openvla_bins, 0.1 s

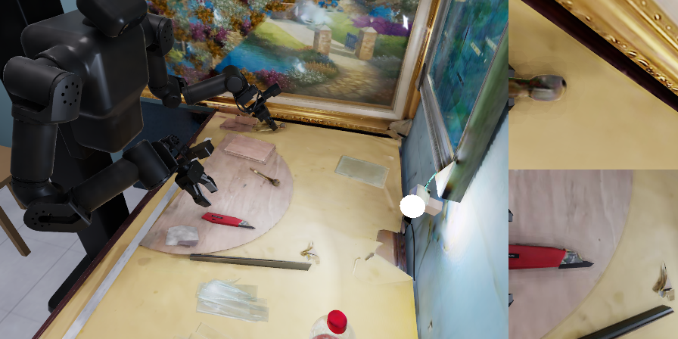R -138 85 1042, 57 71 41, -22 61 -76, 58. L 89 -200 1535, 57 56 61, 21 62 -76, 17. Camera 834, 1 -78 -63

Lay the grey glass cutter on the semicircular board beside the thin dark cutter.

128 128 128 128 128 128 139 126 123 120 128 128 129 0
